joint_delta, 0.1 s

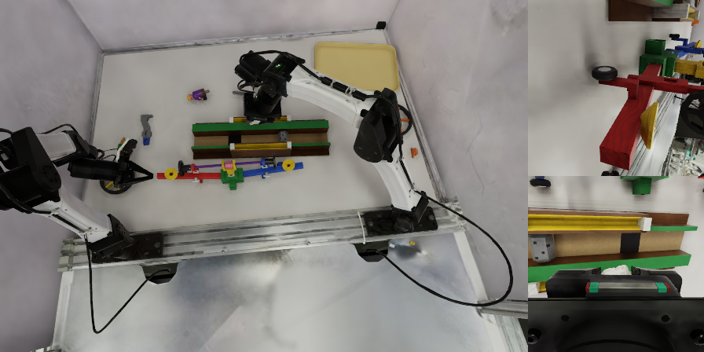R joints 49 131 125 -67 -7 52, 321 1 132, 9 30 -95, 1 95 30, 35. L joints 20 102 45 -66 54 39, 199 329 74, -3 -86 -50, -2 -50 87, 0. Camera -145 5 885, 36 -2 -93, -9 -100 -2

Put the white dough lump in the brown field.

R543648673494504563497
